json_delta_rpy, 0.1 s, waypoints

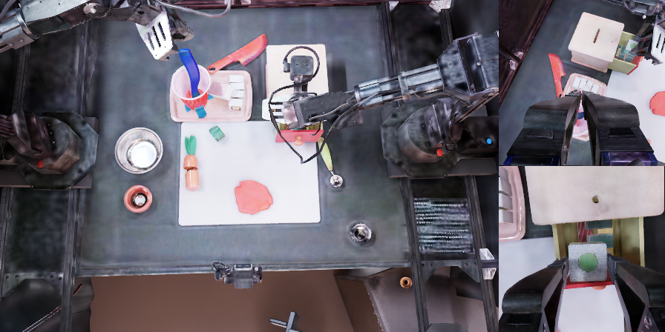R 49 -130 139, 39 -4 -92, -6 -100 2, 36. L 135 93 347, 21 -59 -78, -94 -33 0, 0. Camera -307 -7 1070, 24 -1 -97, -3 -100 1

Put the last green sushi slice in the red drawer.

{"right": {"position": {"x": 7.0, "y": -10.0, "z": -7.2}, "rotation": {"roll": -1.2, "pitch": -0.2, "yaw": -0.4}, "grip": 0.39}, "left": {"position": {"x": 0.2, "y": -0.5, "z": -1.0}, "rotation": {"roll": 0.1, "pitch": 0.0, "yaw": 0.0}}}
